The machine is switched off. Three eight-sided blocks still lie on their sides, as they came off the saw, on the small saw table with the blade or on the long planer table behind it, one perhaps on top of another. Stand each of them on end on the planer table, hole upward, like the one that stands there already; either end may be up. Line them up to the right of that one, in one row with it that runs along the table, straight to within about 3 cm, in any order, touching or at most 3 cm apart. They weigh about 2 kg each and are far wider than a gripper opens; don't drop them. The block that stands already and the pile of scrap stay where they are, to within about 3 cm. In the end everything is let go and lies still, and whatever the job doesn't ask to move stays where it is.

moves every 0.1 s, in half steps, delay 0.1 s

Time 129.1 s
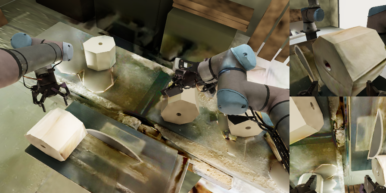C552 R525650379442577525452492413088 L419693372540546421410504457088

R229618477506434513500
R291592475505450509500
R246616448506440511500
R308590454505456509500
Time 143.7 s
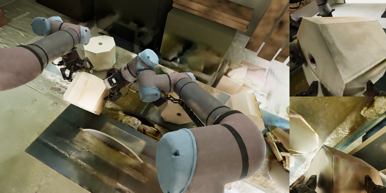C552 R466687401438578508520526406088 L443690412548566442413529460088

R522472527534496493500 L542472520530496488500
R522472527535496492500 L545472521530496488500
R524472528539496491500 L547472522535496486500
R527472529540496489500 L550472523537496485500
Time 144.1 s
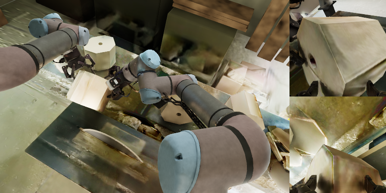C552 R469685404441579518523537410088 L446688415552570452415537463088

R524474528539496489500 L547474520535496486500
R526476527540496489500 L549476520537496485500
R528476528543494490500 L551476521539496485500
R523478524537494492500 L547480516534496487500
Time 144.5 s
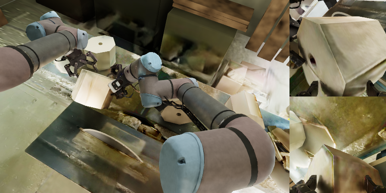C552 R473684407445578529527550417088 L450686419556574464418547468088

R525480525541494491500 L549480515537496485500
R527480525543494490500 L552482516539496485500
R522482520537496492500 L544484513534496487500
R524482522541494491500 L547484514537496485500
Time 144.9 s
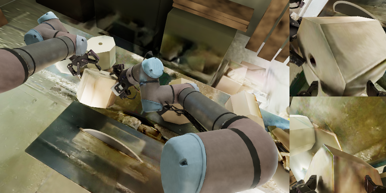C552 R477683410448575540531561427088 L454685422560576477421555475088

R527482525543494490500 L551482515539496485500
R522482520537496490500 L546484510534496487500
R522482522540494489500 L546484512535496486500
R525484523542494488500 L549484513539496485500
